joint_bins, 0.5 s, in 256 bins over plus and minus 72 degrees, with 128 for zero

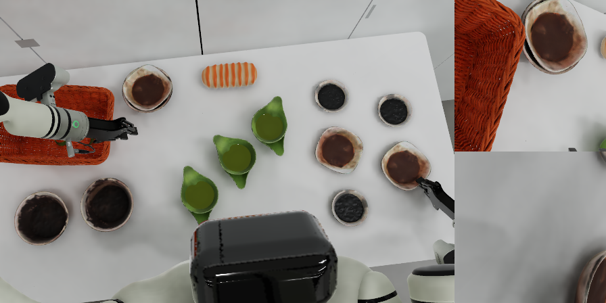R joints 1 81 -37 22 -92 -76 -73, 190 -481 22, 71 23 -66, 55 40 73, 5. L joints -66 -51 4 -81 16 -37 5, 346 203 180, 9 -47 -88, 16 -86 48, 22. Camera 98 12 1032, 21 -2 -98, -10 -99 0

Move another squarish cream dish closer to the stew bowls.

133 118 128 147 128 127 119 0 128 128 128 128 128 128 128 96
